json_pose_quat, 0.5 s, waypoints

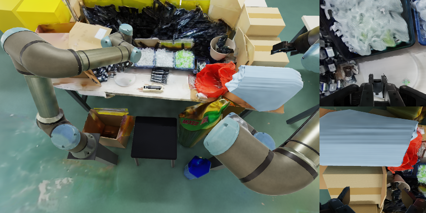R 378 -529 424, 48 3 -88, -1 100 3, 88. L 542 305 73, -12 24 -96, -29 -94 -20, 16. Camera -189 0 972, 44 3 -90, 5 -100 -1
{"right": {"position": [0.378, -0.529, 0.424], "rotation": [0.246, -0.001, 0.969, 0.014], "gripper": 0.088}, "left": {"position": [0.542, 0.305, 0.073], "rotation": [0.112, -0.981, 0.139, 0.077], "gripper": 0.016}}

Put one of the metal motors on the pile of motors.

{"left": {"position": [0.552, 0.351, 0.104], "rotation": [0.192, -0.935, 0.268, 0.133], "gripper": 0.000}}
